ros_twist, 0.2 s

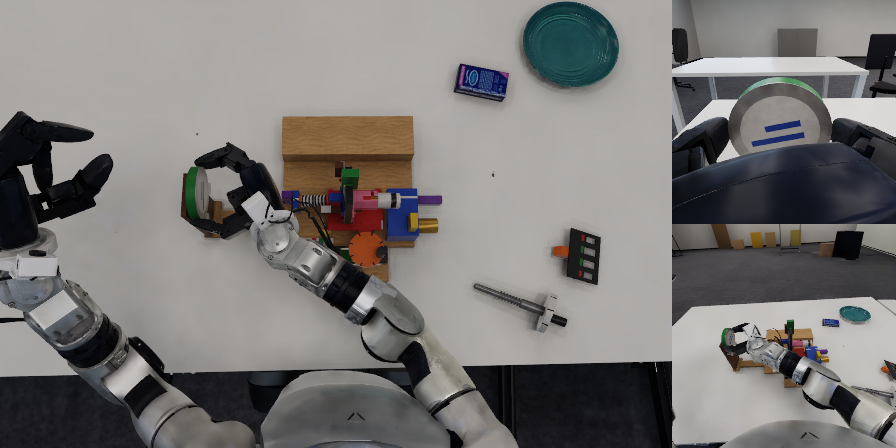R 342 223 163, -3 100 1, 100 3 -1, 75, tips -23 36 119, -26 126 120, -53 46 56. L 318 262 390, 59 -79 -16, 47 18 87, 23, tips 7 68 123, 13 106 121, 51 52 62. Camera 147 23 832, 22 1 -98, 3 -100 0

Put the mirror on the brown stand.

right_twist: {linear: {x: -0.004, y: 0.021, z: -0.012}, angular: {x: -0.01, y: 0.00, z: 0.01}}
right_gripper: {position: 0.060}
right_thumb: {thumb_x: 0.000, thumb_y: 0.000, thumb_z: 0.000}
right_index: {index_x: 0.000, index_y: 0.000, index_z: 0.000}
right_middle: {middle_x: 0.000, middle_y: 0.000, middle_z: 0.000}
left_twist: {linear: {x: 0.000, y: 0.000, z: 0.000}, angular: {x: 0.00, y: 0.00, z: 0.00}}
left_gripper: {position: 0.029}
left_thumb: {thumb_x: 0.000, thumb_y: 0.000, thumb_z: 0.000}
left_index: {index_x: 0.000, index_y: 0.000, index_z: 0.000}
left_middle: {middle_x: 0.000, middle_y: 0.000, middle_z: 0.000}
